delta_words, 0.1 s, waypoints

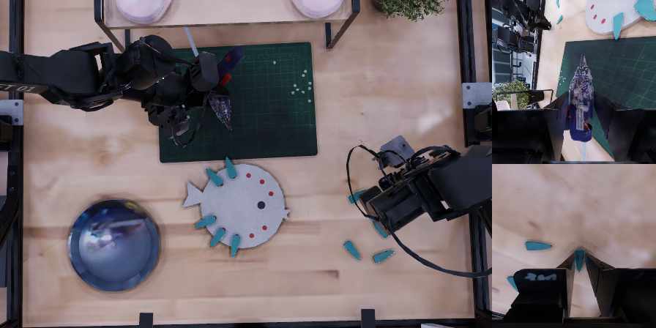R 275 825 11, -1 100 -1, 87 1 50, 14. L -56 769 162, 75 66 -3, -63 72 -29, 33. Camera 844, 0 100 6, 100 0 0

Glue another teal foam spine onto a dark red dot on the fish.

R right 1 up 17 away 1 tipaway 0 close 6 L right 0 tipaway 0 close 33
